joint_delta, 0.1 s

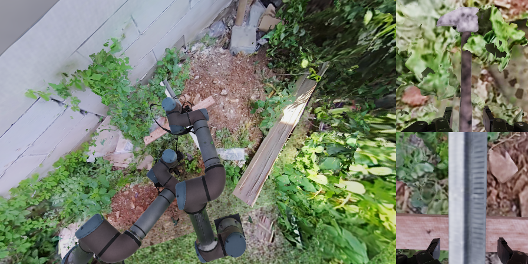R joints 91 -33 60 -111 -100 165, 775 -281 80, -11 -18 -98, 30 -94 14, 78. L joints 35 -39 77 -113 -100 196, 453 -126 53, -28 11 -95, -91 -36 23, 44. Camera 528 -310 1507, 8 -3 -100, -25 -97 0

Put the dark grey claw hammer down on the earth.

R508471452577501508501 L508471443584502509501
